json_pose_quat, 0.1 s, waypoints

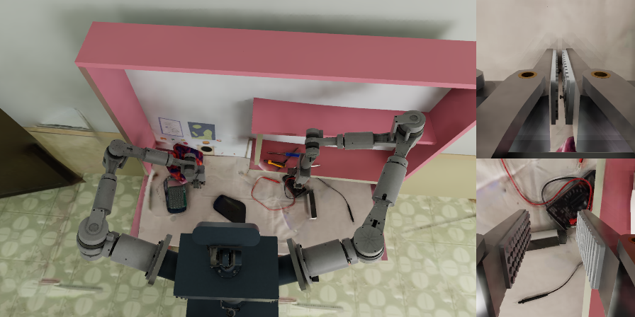R 367 -277 239, 12 -2 -99, 99 -11 12, 34. L 419 189 15, 1 0 -100, -6 100 0, 3. Camera -163 -26 1438, 47 1 -89, 3 -100 0
{"right": {"position": [0.367, -0.277, 0.239], "rotation": [0.048, 0.742, 0.667, 0.036], "gripper": 0.034}, "left": {"position": [0.419, 0.189, 0.015], "rotation": [0.005, -0.028, 1.000, -0.002], "gripper": 0.003}}

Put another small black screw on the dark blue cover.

{"right": {"position": [0.367, -0.276, 0.240], "rotation": [0.048, 0.743, 0.667, 0.036], "gripper": 0.036}, "left": {"position": [0.400, 0.168, 0.045], "rotation": [0.003, -0.031, 1.000, 0.000], "gripper": 0.000}}
